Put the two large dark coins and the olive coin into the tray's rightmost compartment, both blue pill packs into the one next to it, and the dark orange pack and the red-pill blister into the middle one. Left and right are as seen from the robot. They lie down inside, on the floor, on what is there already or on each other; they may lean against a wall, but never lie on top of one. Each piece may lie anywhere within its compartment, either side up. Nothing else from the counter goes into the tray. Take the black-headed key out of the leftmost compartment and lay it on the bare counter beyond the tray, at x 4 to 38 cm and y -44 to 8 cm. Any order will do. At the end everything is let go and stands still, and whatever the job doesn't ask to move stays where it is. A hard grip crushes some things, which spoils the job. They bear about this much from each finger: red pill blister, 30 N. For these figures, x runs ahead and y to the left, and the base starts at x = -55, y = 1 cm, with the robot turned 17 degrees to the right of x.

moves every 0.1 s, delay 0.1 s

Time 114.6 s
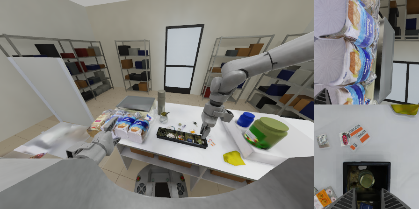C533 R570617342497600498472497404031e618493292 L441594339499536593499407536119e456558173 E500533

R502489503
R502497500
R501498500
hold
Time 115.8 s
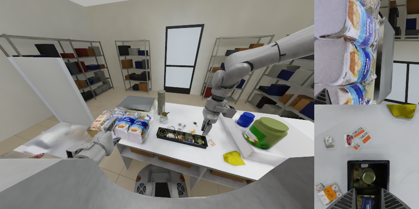C533 R570612343497600498472498404031e618490290 L441594339499536593499407536119e456558173 E500533

hold
hold
hold
hold
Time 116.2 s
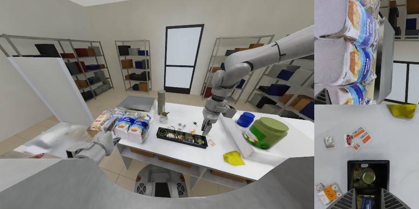C533 R570612343497600498472498404031e618490290 L441594339499536593499407536119e456558173 E500533

done
